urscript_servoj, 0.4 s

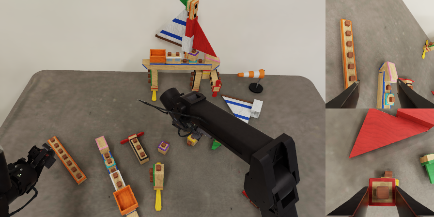R joints 34 129 114 -61 27 66, 452 -95 79, 39 -27 -88, -58 -81 -1, 31. L joints 12 44 38 -31 11 -43, 271 321 181, 78 -3 -62, 46 -65 61, 45. Camera 6 11 716, 65 0 -76, 2 -100 1
servoj([0.5953, 2.2575, 1.9913, -1.0591, 0.4699, 1.1560]) # right
rq_move(167) # right
servoj([0.2075, 0.7641, 0.6601, -0.5433, 0.2000, -0.7474]) # left
rq_move(124) # left

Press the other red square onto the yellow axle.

servoj([0.6015, 2.2373, 1.9352, -1.0464, 0.5120, 1.2218]) # right
rq_move(255) # right
rq_move(123) # left
